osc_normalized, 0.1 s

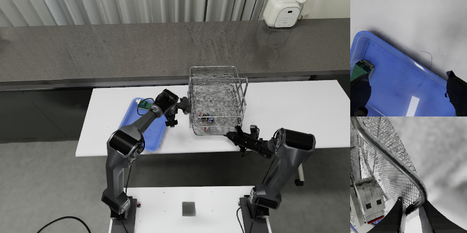R 336 -228 42, 65 56 -52, -42 -30 -86, 14. L 390 81 152, 28 4 -96, -94 -19 -29, 80. Camera -165 43 956, 56 1 -83, -1 -100 -2

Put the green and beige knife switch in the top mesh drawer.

[0.000, 0.000, 0.000, 0.000, 0.000, 0.000, 1.00, 0.042, 0.049, -0.006, 0.027, -0.006, -0.039, -0.58]
